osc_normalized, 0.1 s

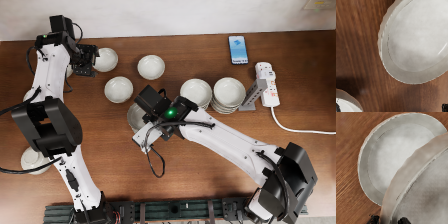R 275 66 133, 22 26 -94, 65 68 34, 11. L 531 296 123, 37 -16 -92, 91 -15 39, 65. Camera 66 24 793, 36 0 -93, -4 -100 -1

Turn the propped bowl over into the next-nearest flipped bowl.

[-0.002, -0.002, -0.002, 0.000, 0.000, 0.000, 1.00, 0.008, 0.005, -0.002, 0.005, 0.002, -0.001, -0.37]
